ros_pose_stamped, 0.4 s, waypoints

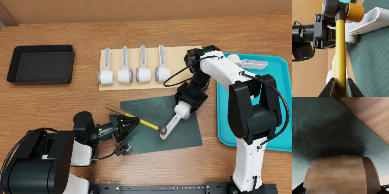R 301 -97 36, -45 27 -85, -64 -77 9, 51. L 241 87 87, 35 -92 -19, -29 9 -95, 13. Camera 65 39 801, 35 2 -94, -1 -100 -2
right_pose: {position: {x: 0.3007, y: -0.0966, z: 0.0360}, orientation: {x: -0.901, y: 0.339, z: 0.268, w: 0.049}}
right_gripper: {position: 0.0512}
left_pose: {position: {x: 0.2408, y: 0.0872, z: 0.0867}, orientation: {x: -0.233, y: 0.736, z: -0.635, w: 0.039}}
left_gripper: {position: 0.0128}

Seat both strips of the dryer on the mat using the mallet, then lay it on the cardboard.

right_pose: {position: {x: 0.3044, y: -0.0956, z: 0.0498}, orientation: {x: -0.905, y: 0.337, z: 0.252, w: 0.064}}
right_gripper: {position: 0.0099}
left_pose: {position: {x: 0.2582, y: 0.0942, z: 0.1415}, orientation: {x: -0.180, y: 0.720, z: -0.656, w: 0.142}}
left_gripper: {position: 0.0000}
